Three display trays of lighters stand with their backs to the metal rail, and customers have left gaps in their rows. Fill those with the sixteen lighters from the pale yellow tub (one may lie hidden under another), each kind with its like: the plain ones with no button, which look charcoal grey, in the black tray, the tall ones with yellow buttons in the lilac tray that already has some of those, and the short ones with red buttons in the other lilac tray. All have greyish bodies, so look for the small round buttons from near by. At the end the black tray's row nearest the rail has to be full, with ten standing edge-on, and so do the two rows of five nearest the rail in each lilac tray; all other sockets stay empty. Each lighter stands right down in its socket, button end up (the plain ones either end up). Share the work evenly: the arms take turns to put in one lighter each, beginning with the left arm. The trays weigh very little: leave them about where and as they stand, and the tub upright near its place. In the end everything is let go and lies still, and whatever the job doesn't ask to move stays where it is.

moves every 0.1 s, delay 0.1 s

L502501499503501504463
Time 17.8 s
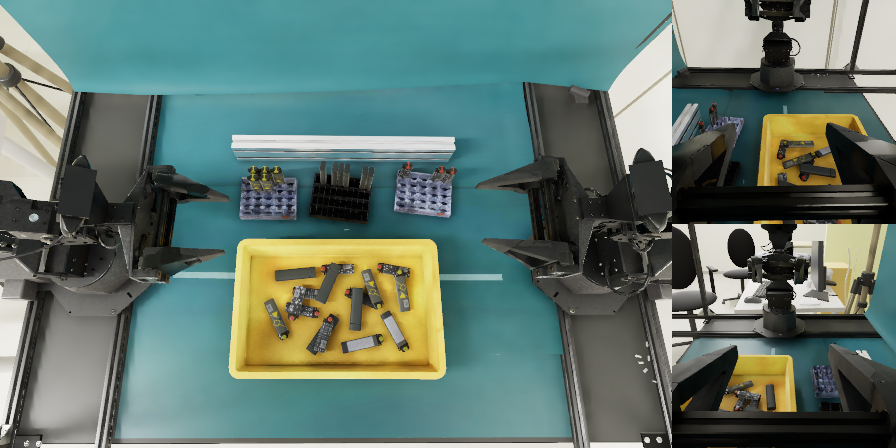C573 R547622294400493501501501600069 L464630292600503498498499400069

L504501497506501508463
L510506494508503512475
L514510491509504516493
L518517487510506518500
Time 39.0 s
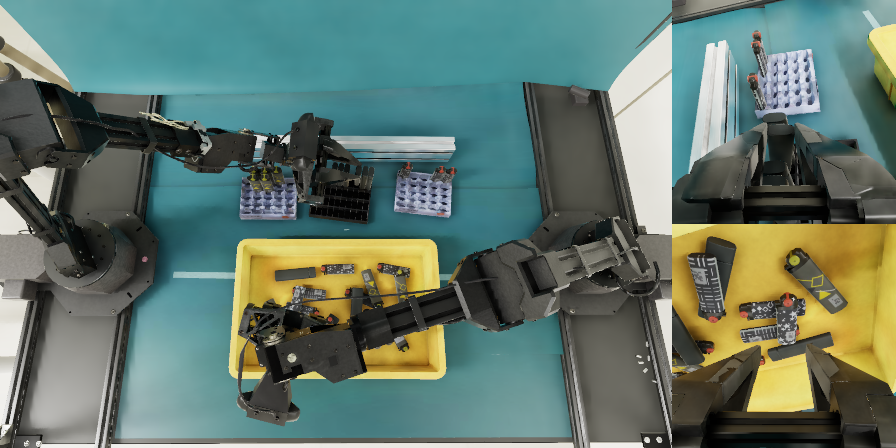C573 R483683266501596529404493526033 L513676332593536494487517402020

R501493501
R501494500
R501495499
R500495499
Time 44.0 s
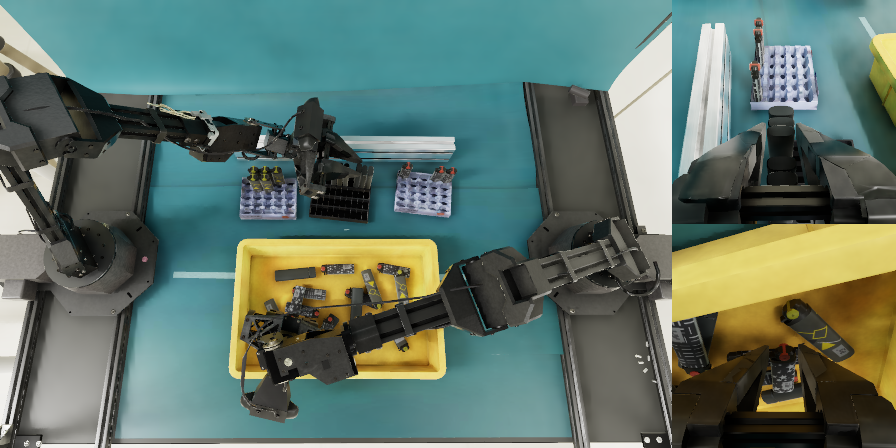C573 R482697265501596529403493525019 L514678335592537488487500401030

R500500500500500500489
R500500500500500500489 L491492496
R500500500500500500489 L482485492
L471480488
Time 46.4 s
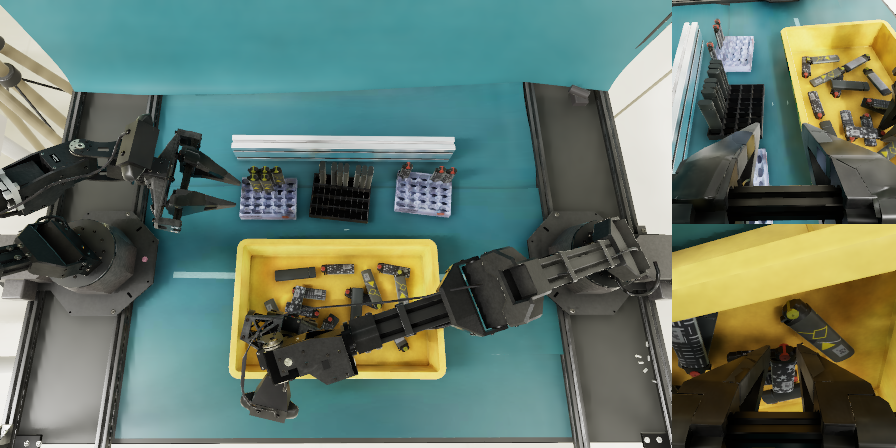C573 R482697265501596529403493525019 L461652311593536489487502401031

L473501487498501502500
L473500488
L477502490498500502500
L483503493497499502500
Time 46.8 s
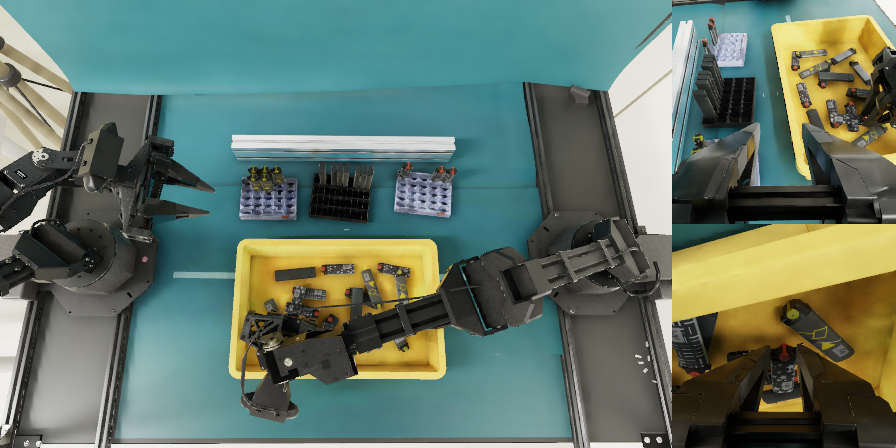C573 R482697265501596529403493525019 L452649307593536488486503401031

L487505494496499502500
L489506495496500502500
L490506496496500502500
L492506497496499502500
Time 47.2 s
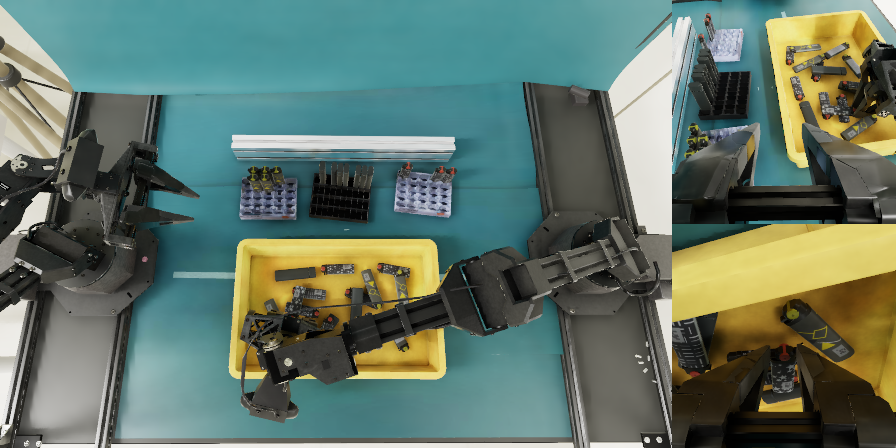C573 R482697265501596529403493525019 L446648304592537488486504401031

L493506497496499501500
L493506497496500501500
L493505498496499501500
L494505499496499501500
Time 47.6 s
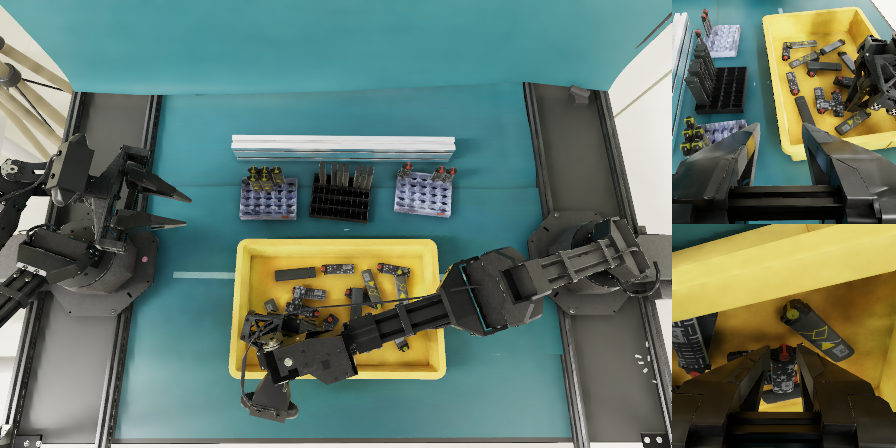C573 R482697265501596529403493525019 L444649303592537489487503401031

L497505500496500501500
L499505500496500501500
L501504501497500500500
L501504501497499500500
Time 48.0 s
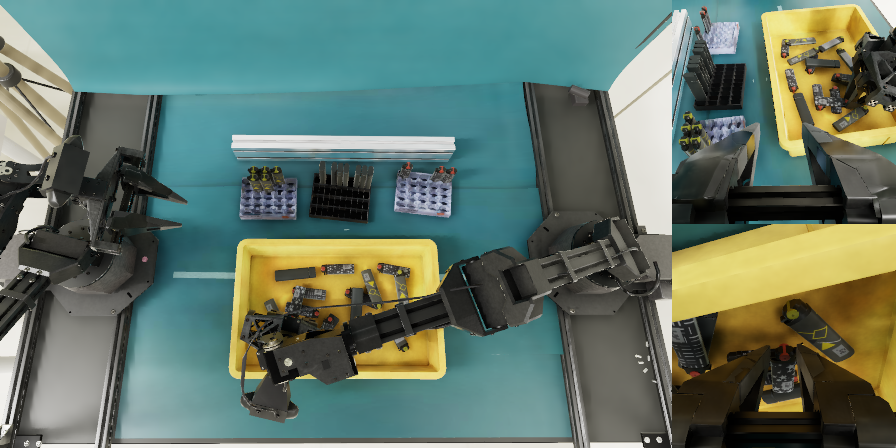C573 R482697265501596529403493525019 L443649302592538489486503401031

L501504501496499500500
L501504501496500500500
L501503501496500500500
L501502501
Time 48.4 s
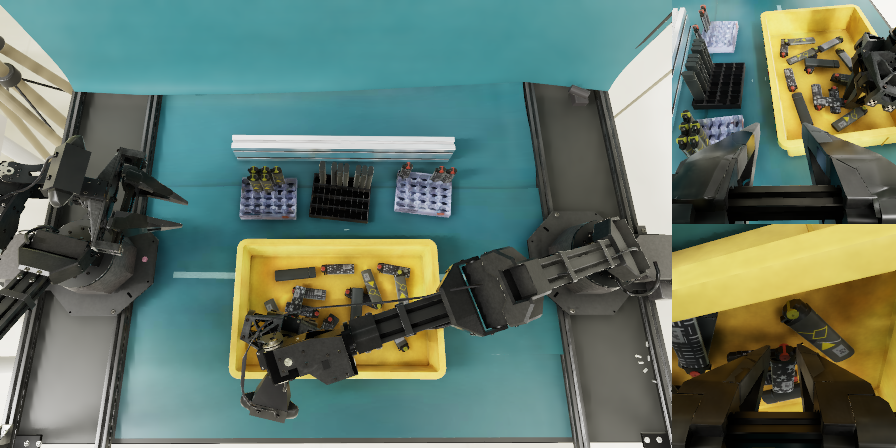C573 R482697265501596529403493525019 L443650302592538488487501401031

hold
hold
hold
hold
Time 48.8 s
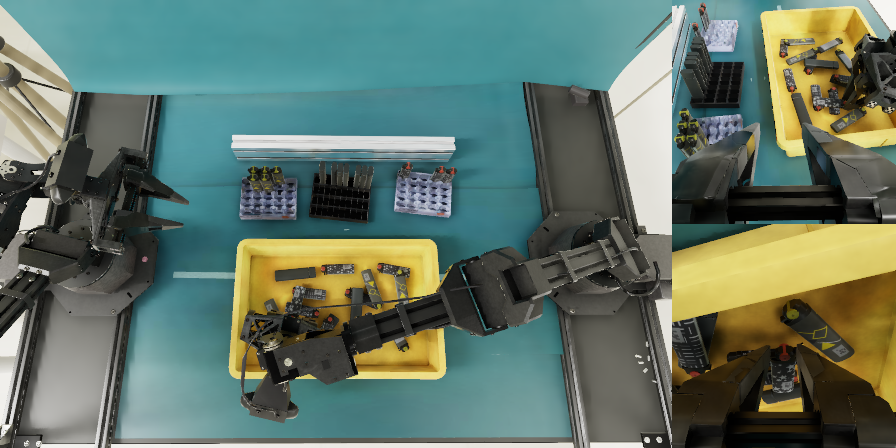C573 R482697265501596529403493525019 L443650303592537488487500401031

R500492500
R500484500
R505470504
R511458507
R522449515504501501490
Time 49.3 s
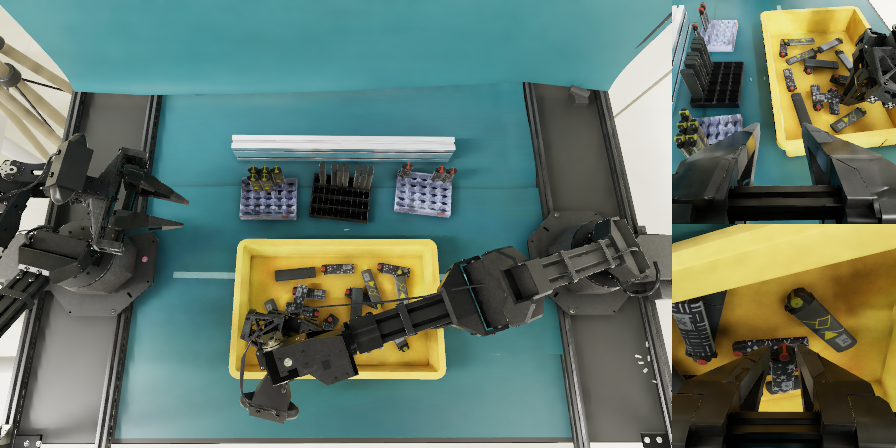C573 R483693265503595530403495525019 L443650303592537488487500401031

R532448521508503500490
R524465517508524508490
R512481508505545517490
R505491503503555522490
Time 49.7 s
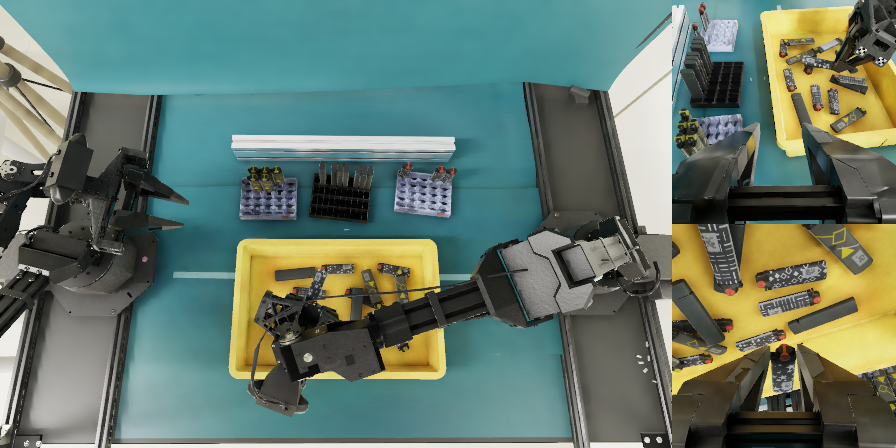C573 R491680271504593536416483551019 L443650303592537488487499401031

R503493500502556523490
R501494501502556523490
R501493500502557523490
R500493500502557523490
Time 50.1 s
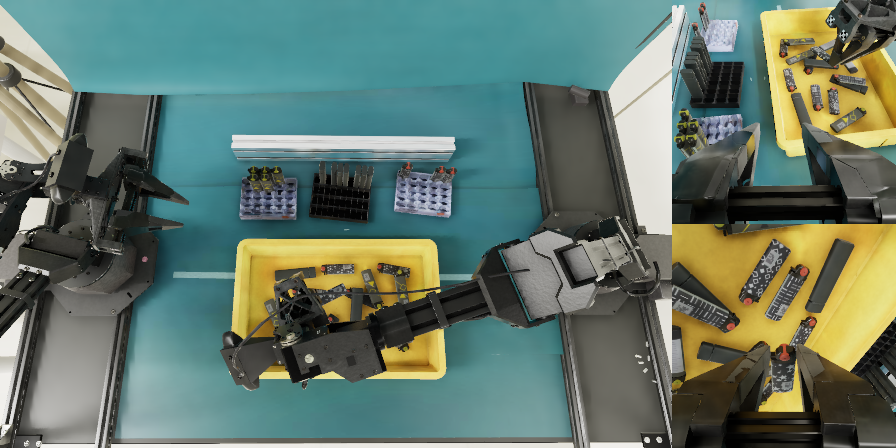C573 R492680270503593536480465592019 L443650303592537488487499401031

R499494501502557524490
R498495501502557524490
R498497502503557523490
R498496502503558523490
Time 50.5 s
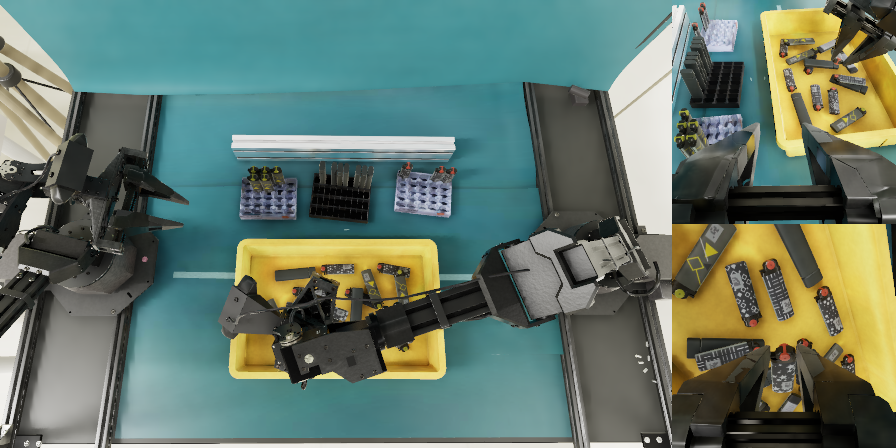C573 R491679270502593536558470576019 L443650303592537488487499401031

R498498502503557523490
R499500503503557523490
R499502504503558522490
R511494511505537514490
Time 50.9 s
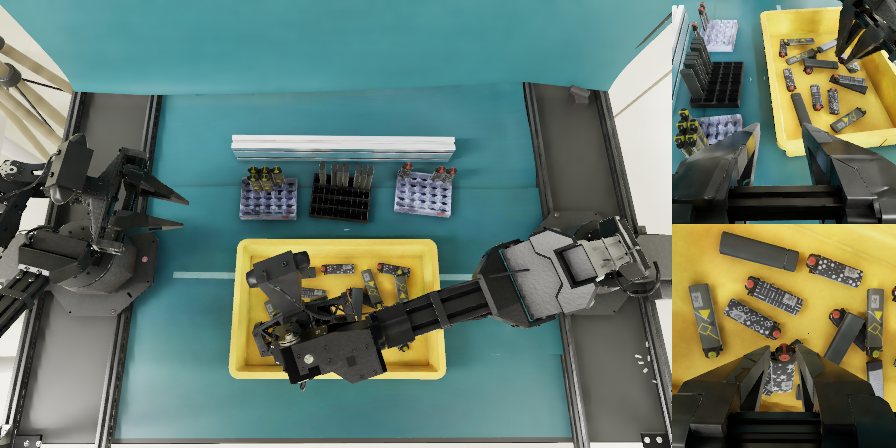C573 R491678269501593536599494512019 L443650303592537488487499401031

R524488519508516504490
R531479524510505501490
R522479519507502501490
R523482519507502500490
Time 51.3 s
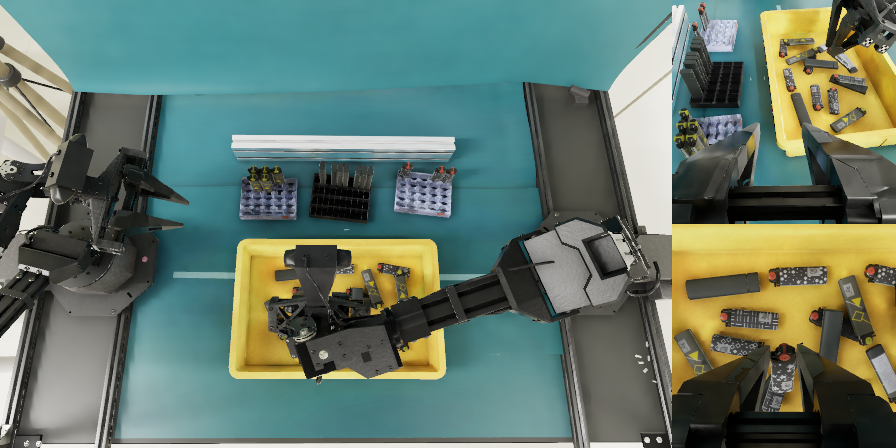C573 R498676274504590543600497497019 L443650303592537488487499401031

R529483521508503500490
R534481524510503500490
R525485518507501500490
R525488518507501499490
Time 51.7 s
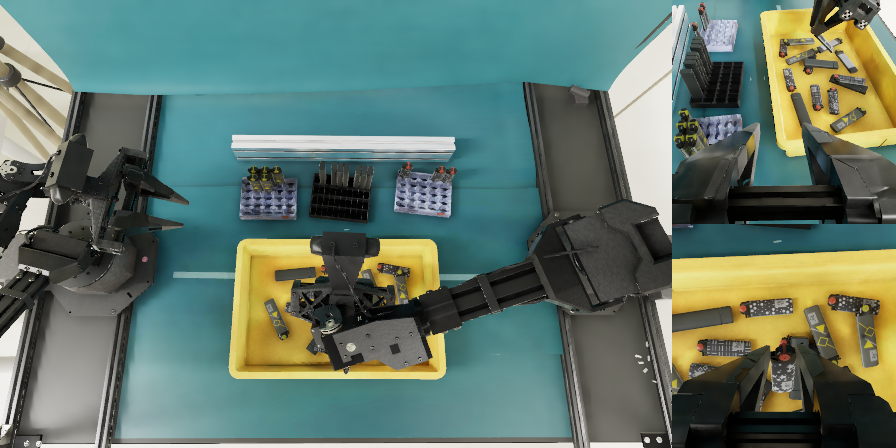C573 R508670281506586550600497493019 L443650303592537488487499401031

R530489520508502499490
R535487525510503499490
R526490519507502500490
R526492519507501499490
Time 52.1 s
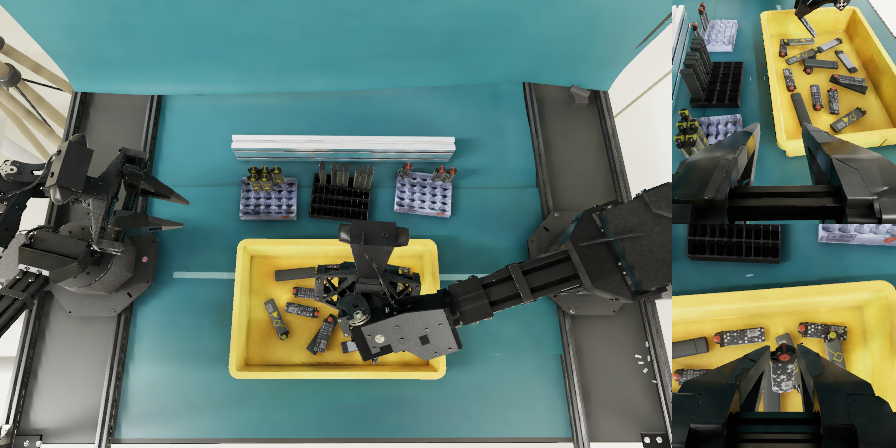C573 R517667287509582557599497489019 L443650303592537488487499401031

R531493522509502499490
R536492525510503499490
R526494520508502499490
R526496520508501498490
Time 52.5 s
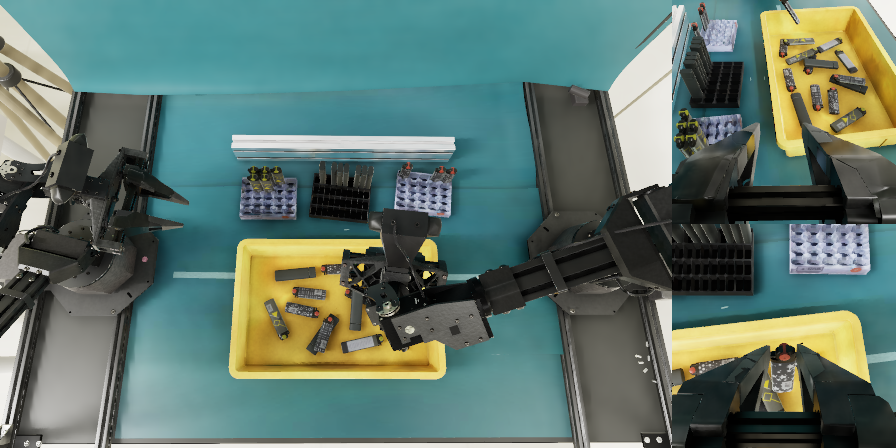C573 R526665293510578562599498487019 L443650303592537488487499401031

R530498523510502497490
R533497525511503498490
R527498521509502498490
R522502519507502498490
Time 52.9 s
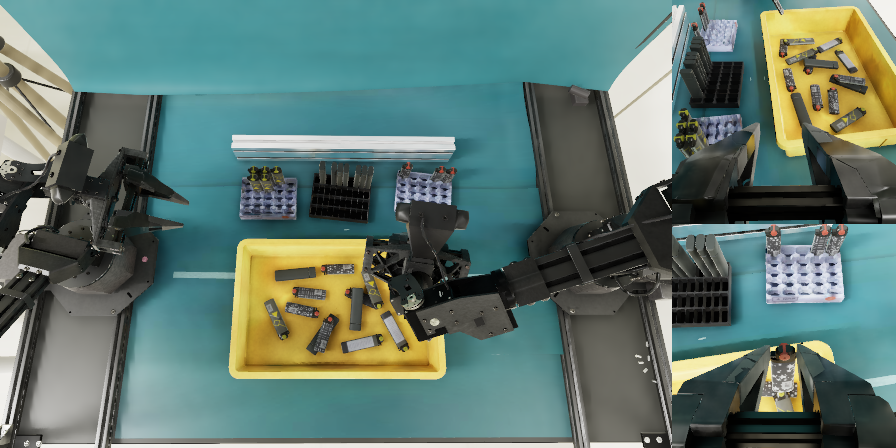C573 R536664299513571569599499484019 L443650303592537488487499401031

R519505518506501498490
R516505517505501498490
R514505516504501498490
R512504514503501498490
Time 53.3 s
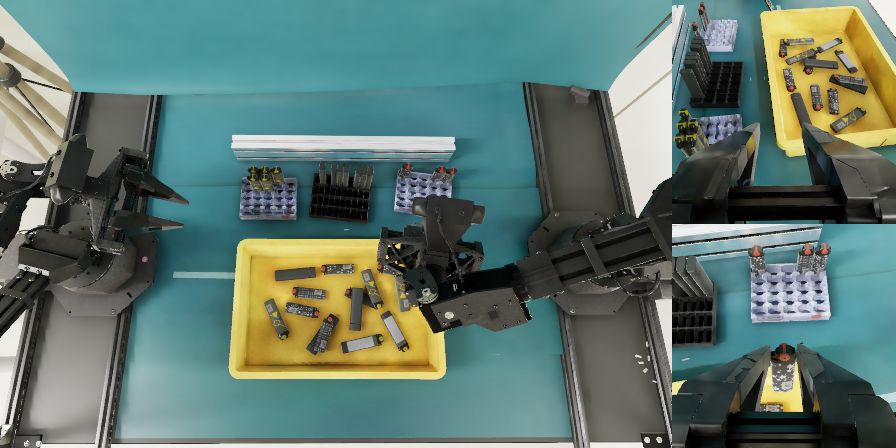C573 R541665303514568572598499483019 L443650303592537488487499401031

R511504513503501498490
R510504512503501499490
R509504512503501499490
R509504512503501498490
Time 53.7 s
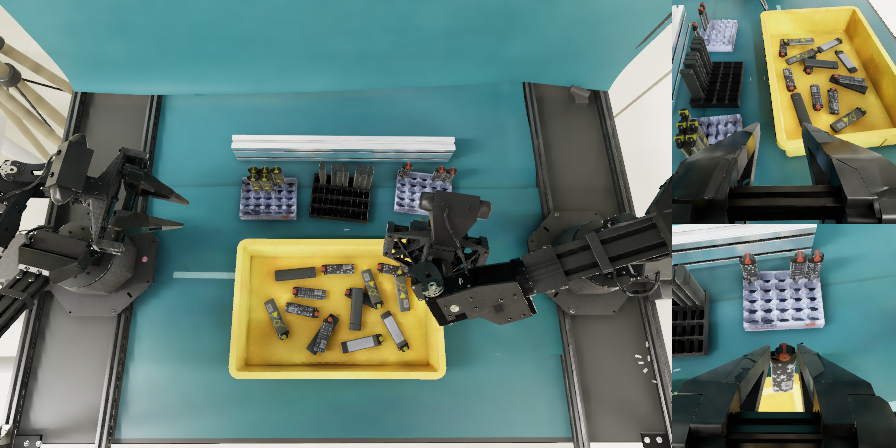C573 R543666305514568572598499482019 L443650303592537488487499401031

R508504511503500498490
R506502509503500498490
R505501507503500498490
R504502506
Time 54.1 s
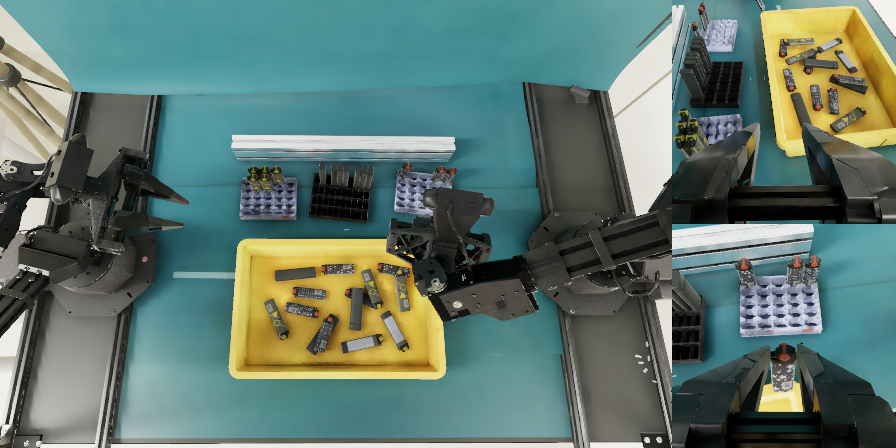C573 R544666307514567573598499482019 L443650303592537488487499401031

R504502506
R504502506
R504501504
R502501502
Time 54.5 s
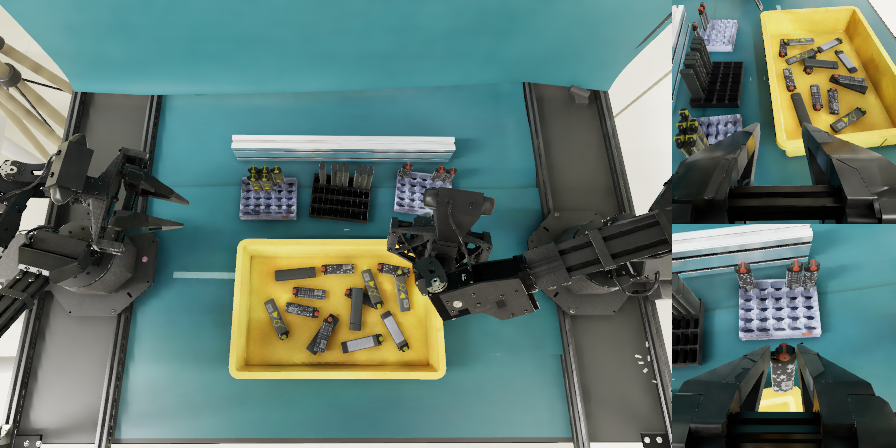C573 R545666308515566574598498482019 L443650303592537488487499401031

R501501501
hold
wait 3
R501502515505500499490 L500499499502502502474
R502503530510500498490 L501498498503505504474
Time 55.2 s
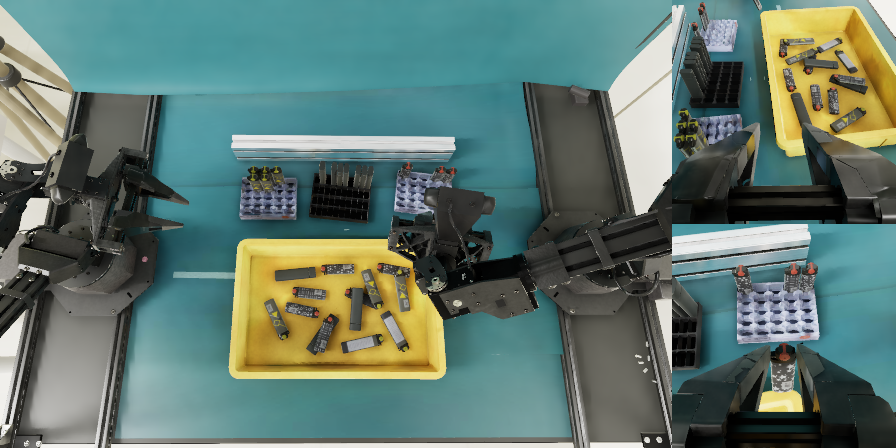C573 R545666309515564576598498482019 L443650302592538487487500401021

R503504538512500498490 L501497499504507505485
R503505540514500498490 L504497496506509506500
R504508540516500497490 L506498494508511508500
R504508536515499497490 L507498492508511508500
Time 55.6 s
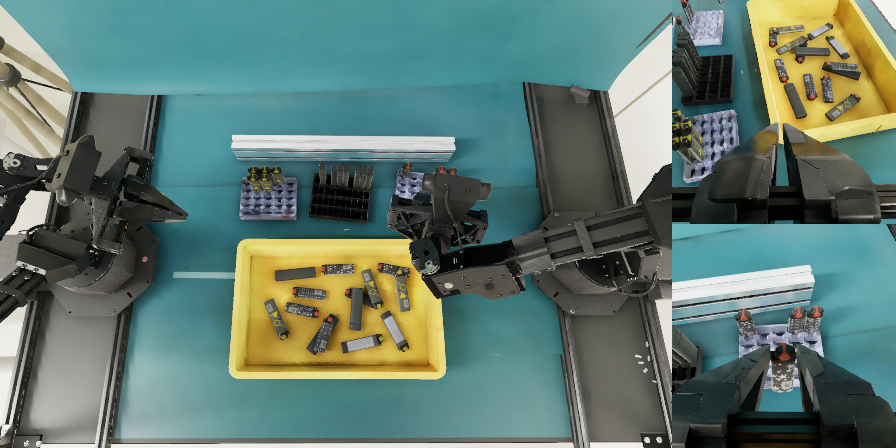C573 R546667321517552584598500480019 L444651301588544481478503403001

R504510536516499497490 L509501488508512509500
R504510538518499497490 L513504485509513510500
R503508529514499497490 L511503487507511507500
R503509518507499497490 L515505483508512507500
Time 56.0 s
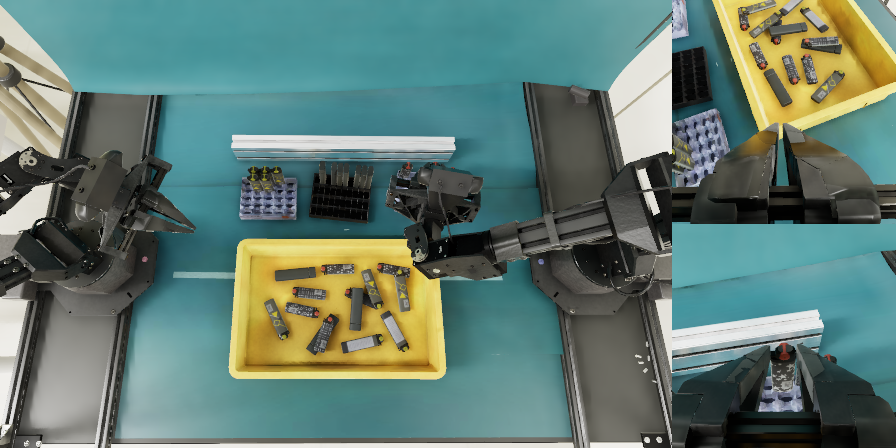C573 R547671336518532593598502480019 L447653294576557470459507409001

R502510508502499498490 L519509481510512509500
R502511503 L523511472511515510500
R503511501 L524512471511515509500
R503509501 L520508480509511505500
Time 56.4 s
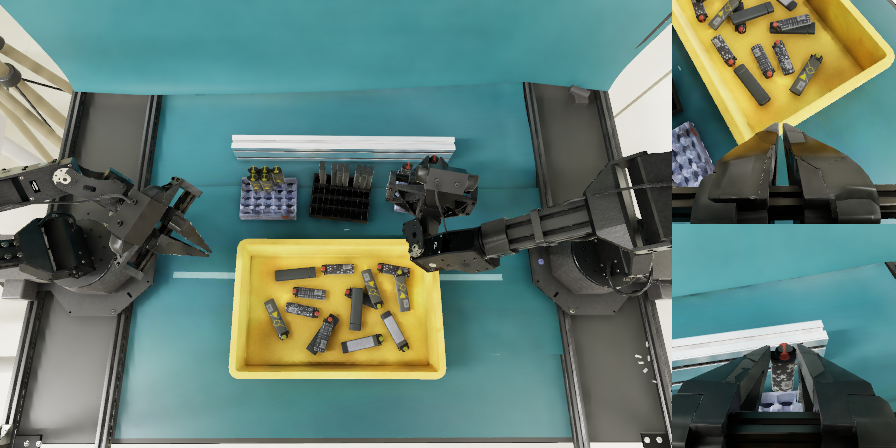C573 R548674338518530594598501481019 L453659285561570464443508418001

R502509500 L520508481508510505500
R502509500 L522509479508511506500
R503509500 L522508478508511505500
R502510500 L522508476508511505500
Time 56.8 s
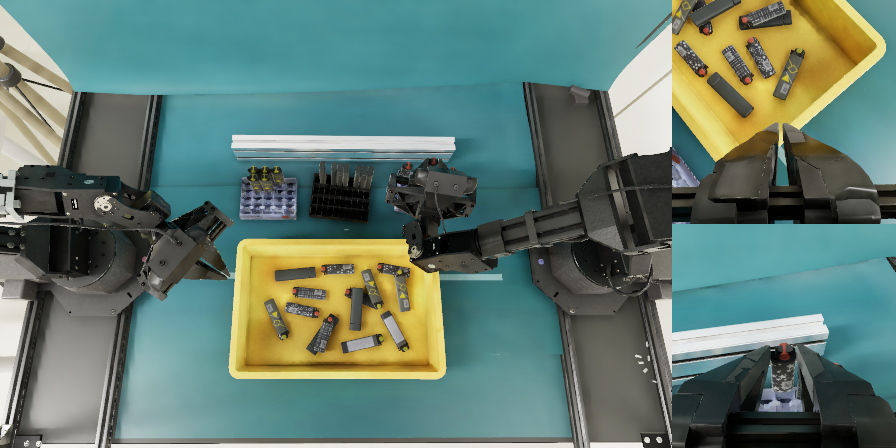C573 R548676338517530594598501481019 L459665278548579462432507427001

R502511500 L524510476508511505500
R502511500 L522508477507511504500
R501507500 L523508477507512505500
R502504500 L525510476508512506500
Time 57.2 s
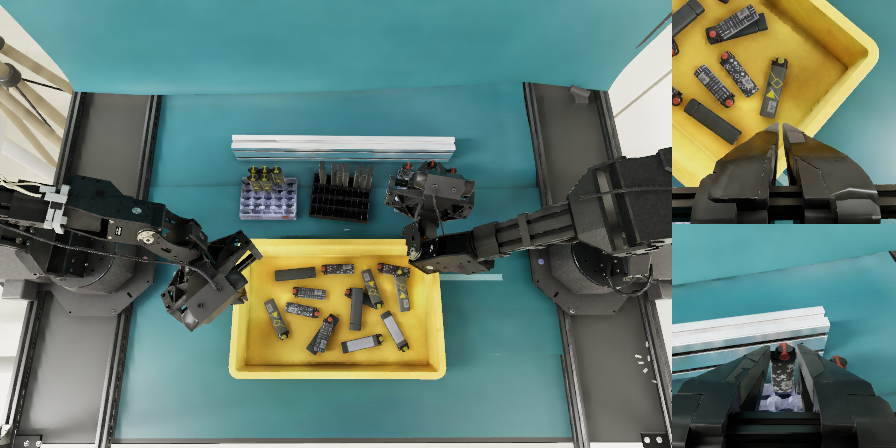C573 R548679338517530594598501481019 L466671269534587463422505438001

R501502500 L522507479507511504500
R502502499 L521507478507512505500
R502502499 L521507479507512505500
R502502499 L519504482506510504500
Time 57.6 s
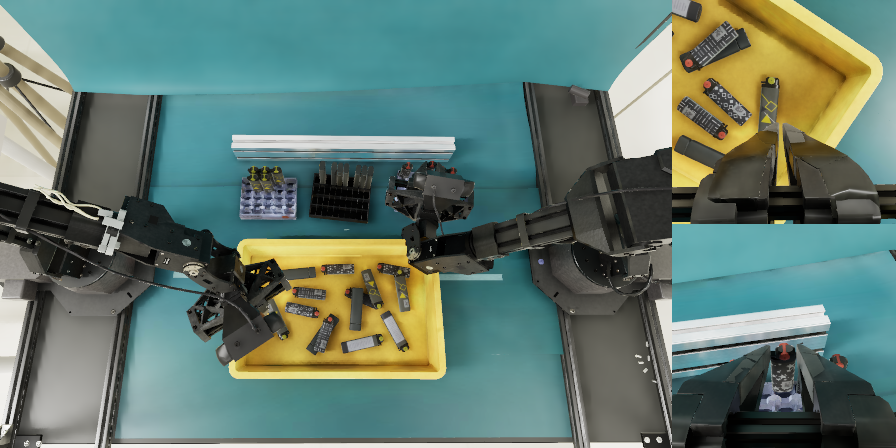C573 R548679338517530594598501481019 L471677263520592466414500449001

R501502499 L516502485503506501500
L515501488502503498500
L514500490501501497500
L513497491500501496500
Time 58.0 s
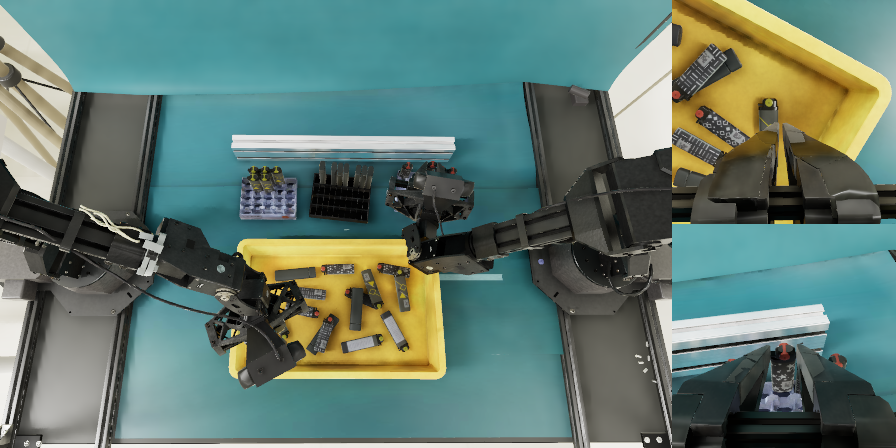C573 R548679338518530594598500481019 L475682257512594469410497456001

L513495493500500496500
L512494493500500496500
L511493493500500496500
L511493493500501495500
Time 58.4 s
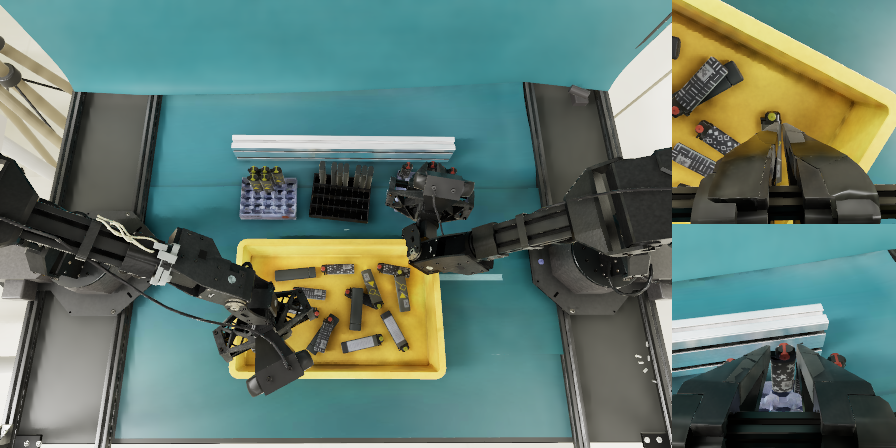C573 R549680338518530594598500481019 L477685255511594469410496457001

L511493494500500495500
L510491495500500495500
L509490497500500496500
L508488499500500496500
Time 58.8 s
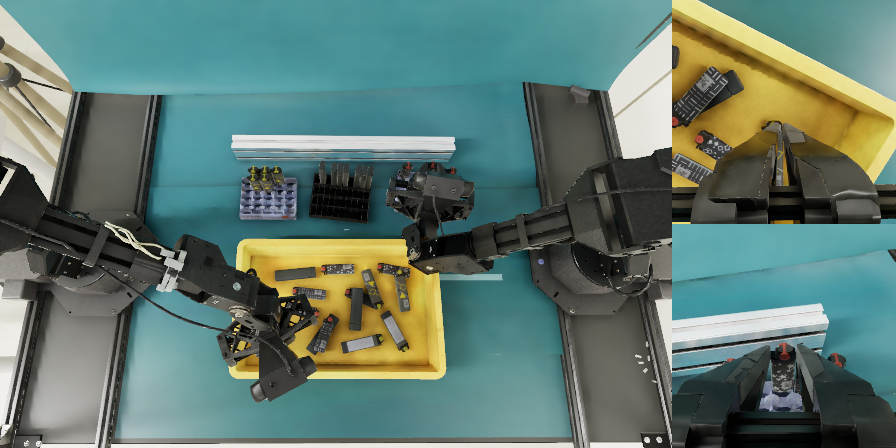C573 R549680338518530594598500481019 L478686254511595469410497457001

L507487499499500496500
L507487499499500496500
L507488500499500496500
L506488500500500496500
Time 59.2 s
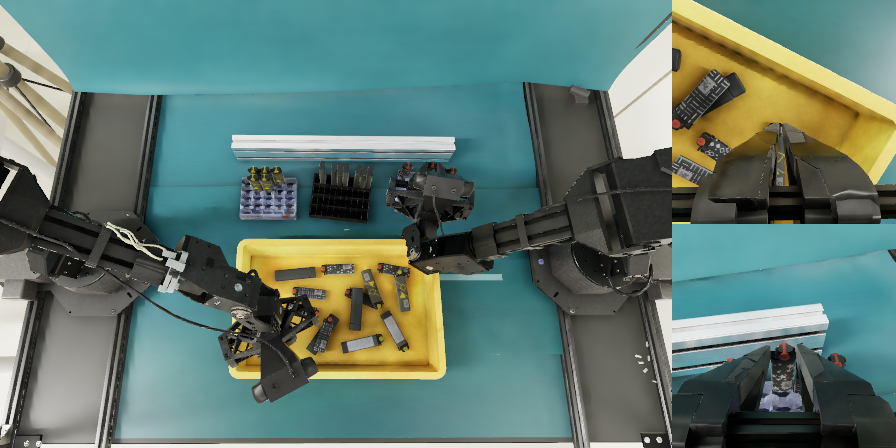C573 R549680338518530594598500481019 L479686253511594469410497457001

L504490501500500497500
L503492500
L501496500
hold
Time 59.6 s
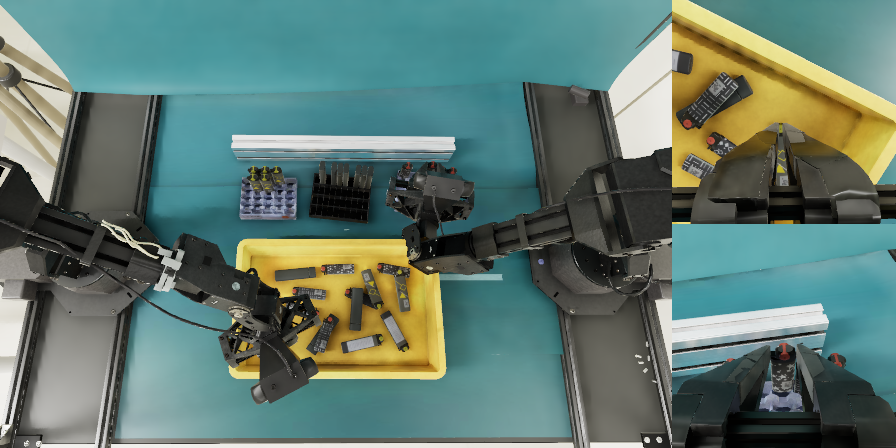C573 R549680338518530594598500481019 L480684253514594469410499457001

hold
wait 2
L500509501
R499501501 L501517501
R500502501 L499525501
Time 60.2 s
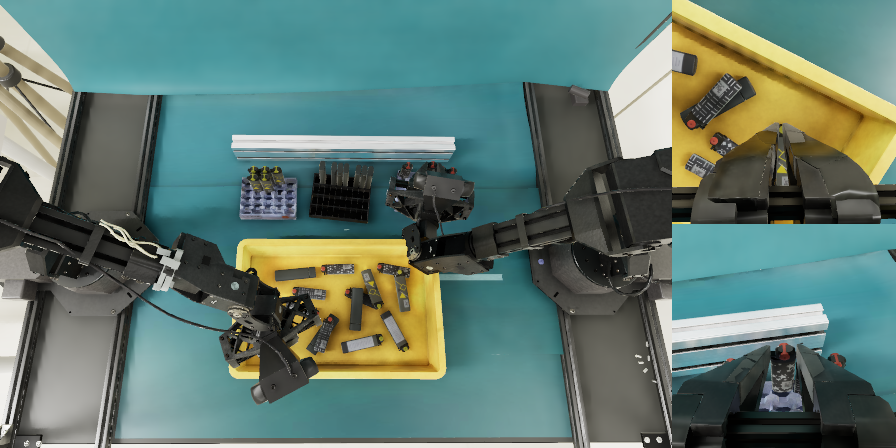C573 R549680338518530594598500481019 L481684253516594469410501457001

R500503500 L496531502
R499503500 L495530501
R500503501 L495526501
R500503501 L494523501
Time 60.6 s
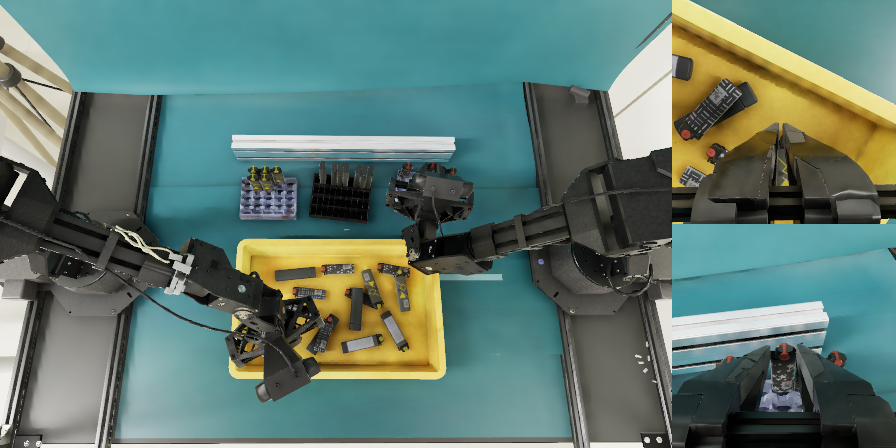C573 R549681338518530594598500481019 L482691253517593469410502457001

R499502500 L494521502
L494519502
R499502500 L494518502
L494518502
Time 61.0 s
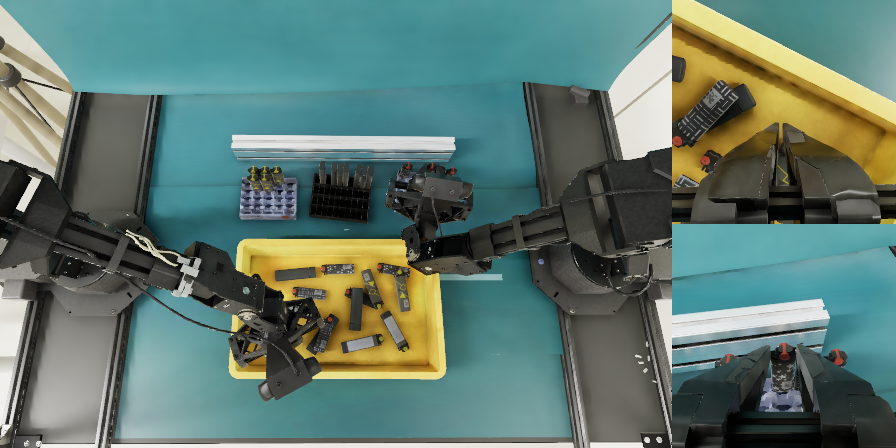C573 R549681338518530594598500481019 L482694253517593468410502457001

L493518502
L493515502
L493513502
L494510502
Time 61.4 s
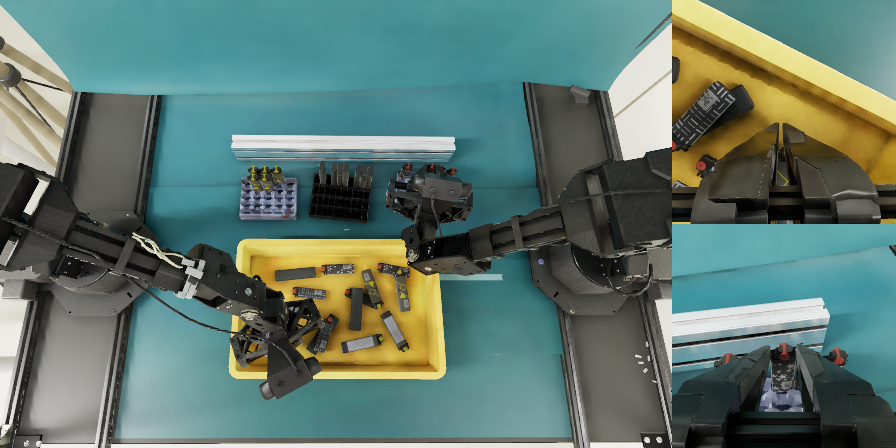C573 R549682338518530594598500481019 L482696253517593468410502457001

L493510502
L493510502
L493510502
L495507501
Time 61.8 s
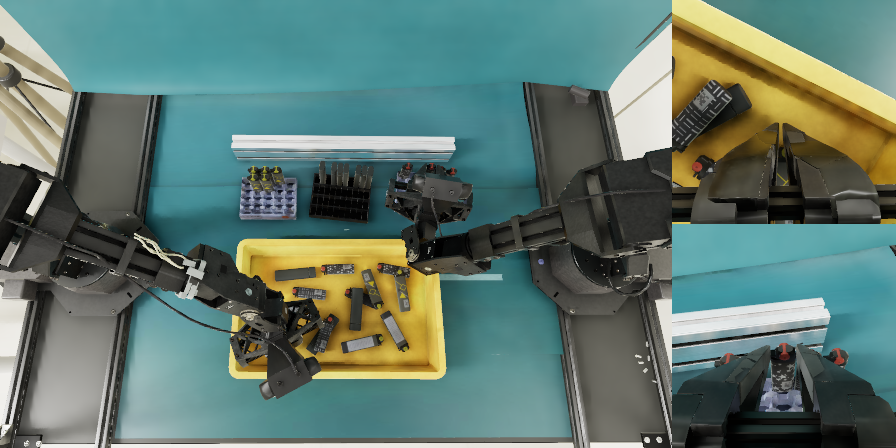C573 R549682338518530594598500481019 L481698253515594469410500457001

L497504501
L498502501
hold
hold
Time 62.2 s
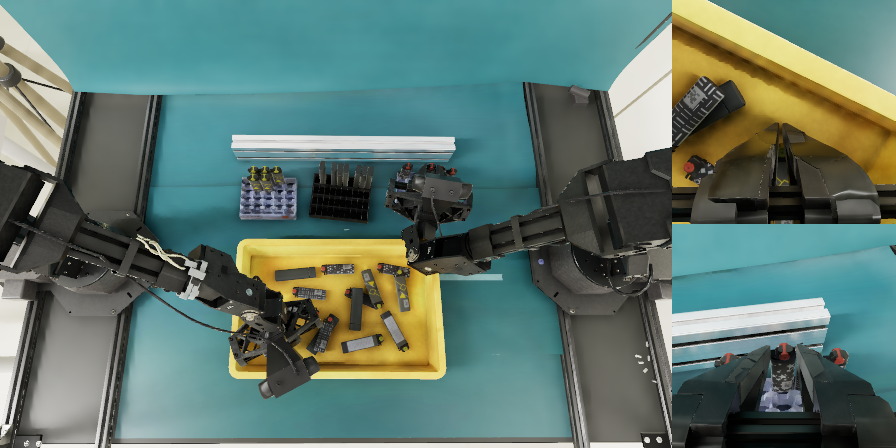C573 R549682338518530594598500481019 L480699253514594469410500457001

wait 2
R500500500500500500514 L497500508
R500500500500500501514 L494500515
R500500500500500500511 L493498521
R500499500 L492498524
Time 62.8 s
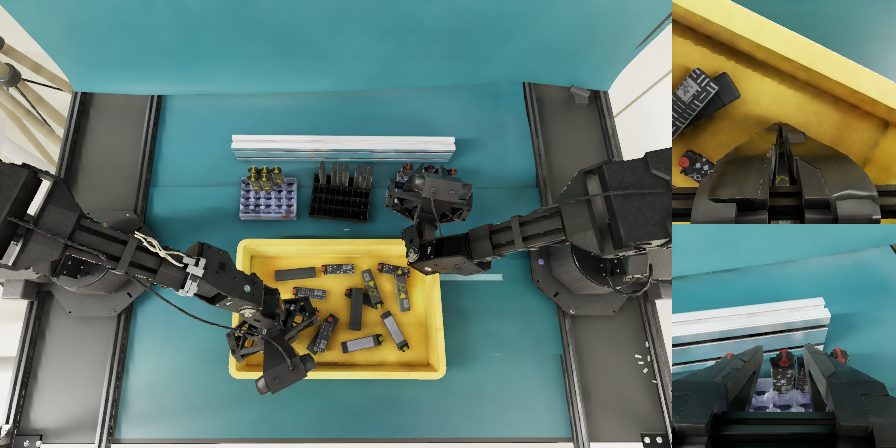C573 R548682338518530594598500481030 L478699255514594469409500458001

R499497498497500501500 L491498525
R499496496493501502500 L491498525
R495491485486501505500 L493498517
R491486476481501507500 L497498509500498500505
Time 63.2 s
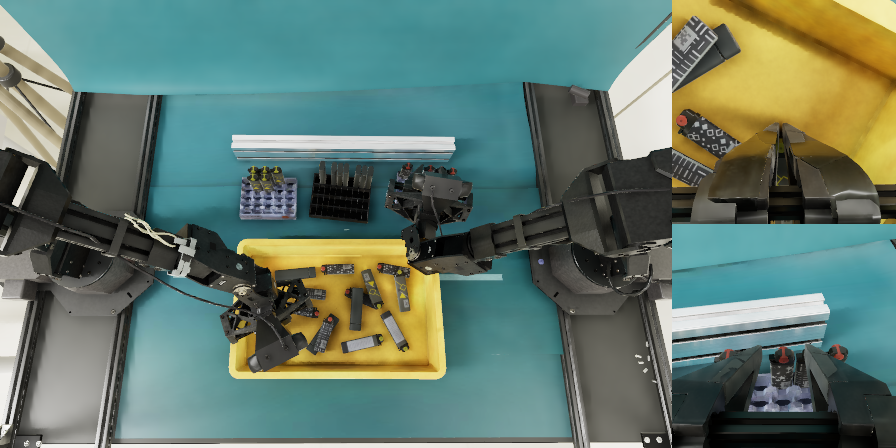C573 R548682337518535592598499481031 L475699263514594469409500458001

R487485467480501508500 L499497503500499499505
R485485461481501507500 L499497502
R487488465485501506500 L499496502
R486488465486501506500 L500487502
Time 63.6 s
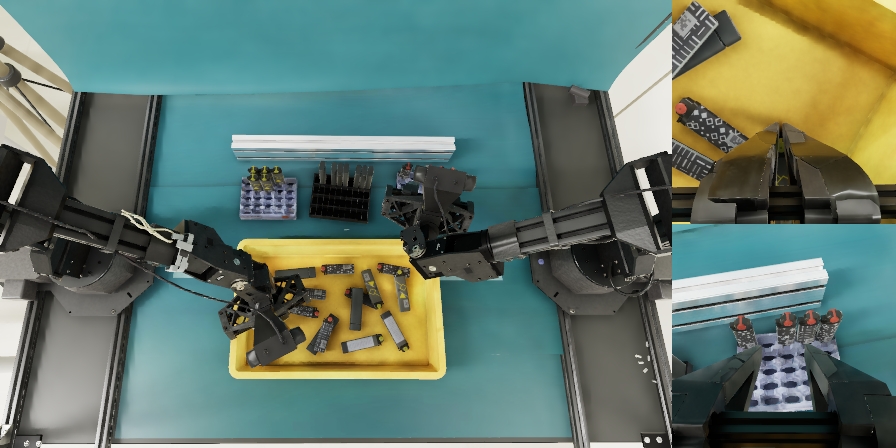C573 R545678326517555581598501478031 L475699264514594469410500457001

R486488463486501505500 L501477501
R485487460486500505500 L502470501
R484486458485500506500 L504466501499499498524
R484486458485500506500 L506465501499499498524
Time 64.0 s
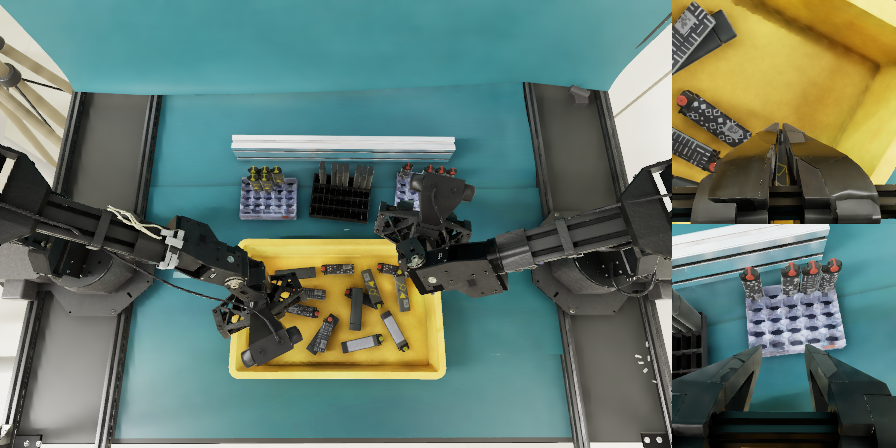C573 R540675312515570570597502476031 L473693264513594469409498458011

R484486458485501506500 L507464501500499498514
R489490472490500504500 L506474501
R489489472489500504500 L506484501504499499500
R487489467487500505500 L505491500507499502500
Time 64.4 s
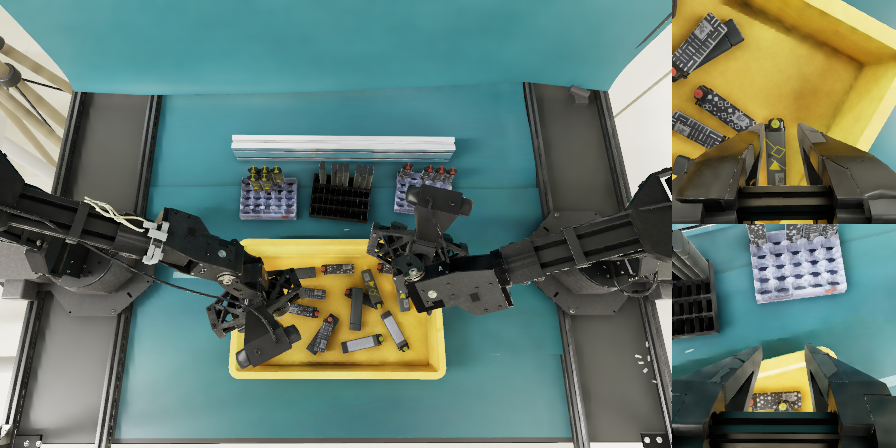C573 R536673301514580559597502474031 L473686265512595471410498457024

R485488462486500506500 L505493498509500502500
R485488458484499506500 L503496497512501504500
R485488457483500506500 L503498497514501506500
R487489465485500506500 L503498497513501505500
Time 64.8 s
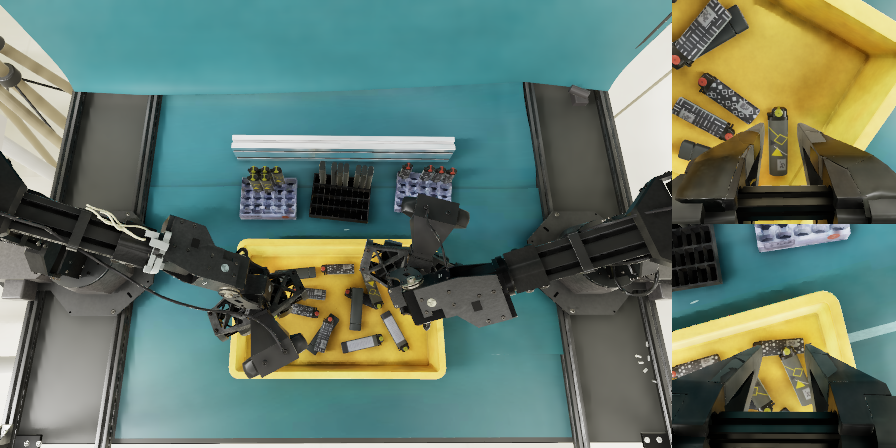C573 R532670290511588546596503473031 L474685265507598482410499456024

R487491466484500506500 L503499498514501505500
R486492467483500506500 L503498499515501505500
R488492472485500506500 L503498498512501504500
R489493475485500506500 L503497498512501504500
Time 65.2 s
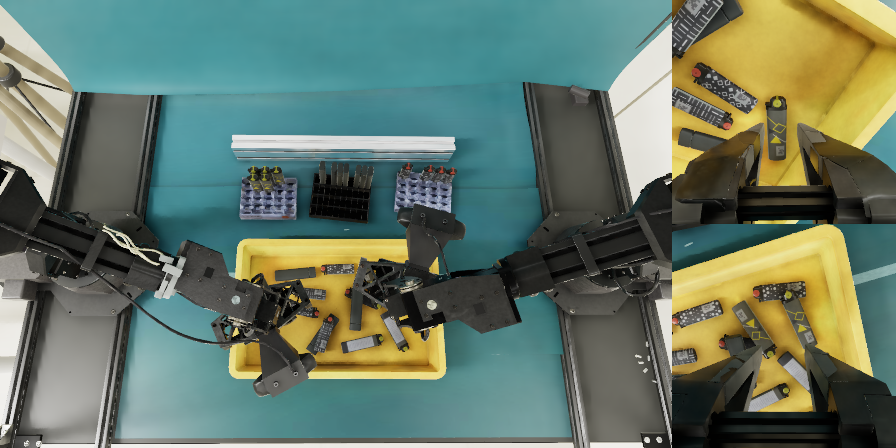C573 R529669279507595529596502471031 L473686265499600499410498456024

R490493478485500506500 L504496499512500505500
R491492481486500507500 L504496499512500504500
R492490488490500506500 L504497498508501502500
R494491491489500506500 L504496498508501502500
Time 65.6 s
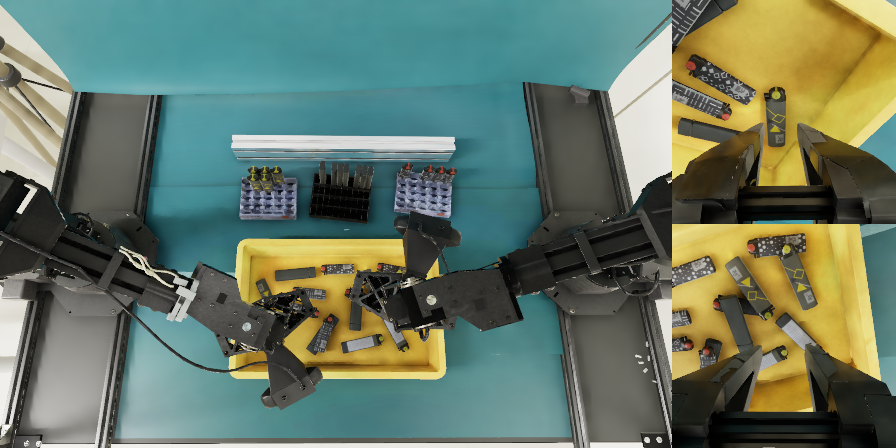C573 R527669271503599514596501470031 L473686266492599512410498456024

R495492491488501506500 L505496498509500503500
R495493492487501506500 L504495498510500503500
R496495493489501505500 L503495498508500502500
R496496492486501506500 L504496498505500500500
